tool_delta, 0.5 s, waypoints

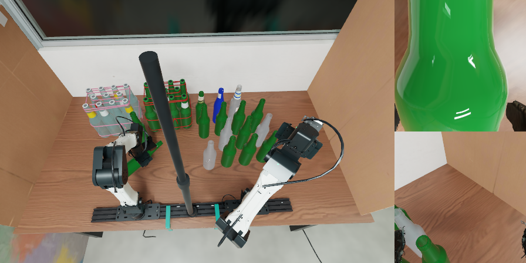R 371 603 384, 61 38 70, 75 0 -66, 91. L -313 970 462, -9 99 6, 71 10 -69, 90. Camera 1008, -1 84 55, 100 1 0

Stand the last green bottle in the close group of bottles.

R500500500500500500499 L501499506501501500501
